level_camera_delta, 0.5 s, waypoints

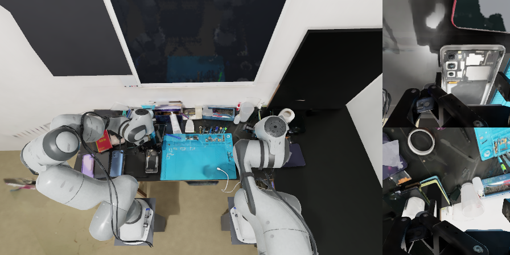R 308 883 420, 14 92 37, -92 -1 38, 88. L -262 1182 419, 1 94 -34, 100 0 2, 73. Camera 1203, -1 89 46, 100 2 0

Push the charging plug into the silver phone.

R433623463489581509500 L605470484500448501461
